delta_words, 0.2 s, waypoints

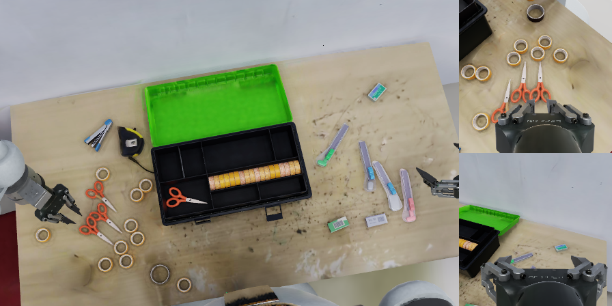R 447 1085 298, -45 57 69, 85 2 53, 102. L -377 1271 189, 30 93 -21, -58 0 -81, 22. Camera 1340, 0 96 27, 100 0 0

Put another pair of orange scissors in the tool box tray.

L left 2 down 4 near 1 tipaway 0 close 1
